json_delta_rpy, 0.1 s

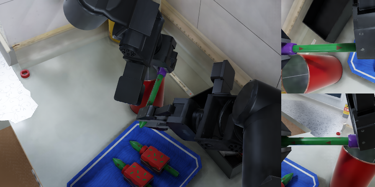R 376 23 146, -45 76 -46, 46 -24 -85, 18. L 469 103 186, 45 21 -87, -57 81 -10, 19. Camera 90 -409 829, 35 55 -76, 85 -53 0

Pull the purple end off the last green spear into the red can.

{"right": {"grip": 0.00}, "left": {"position": {"x": 6.8, "y": 4.6, "z": 2.3}, "grip": 0.00}}
